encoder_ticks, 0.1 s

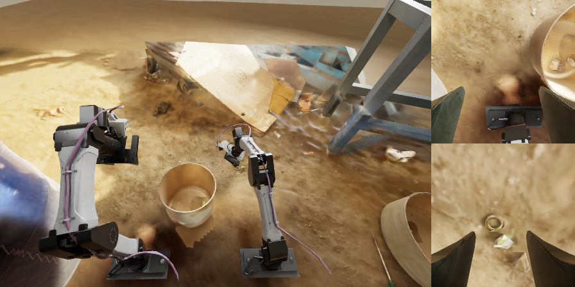R joints 9 152 129 -55 -10 -55, 526 -179 35, 17 20 -96, 89 -44 7, 59. L joints 11 86 111 -86 6 10, 278 305 388, 49 0 -87, -1 -100 0, 87. Camera -104 -23 923, 66 -2 -75, -1 -100 2
2147,3774,3516,1420,1934,1427,59,2173,3021,3308,1065,2112,2164,87

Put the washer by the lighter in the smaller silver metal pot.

2142,3778,3515,1422,1930,1415,58,2173,3021,3308,1065,2112,2164,87
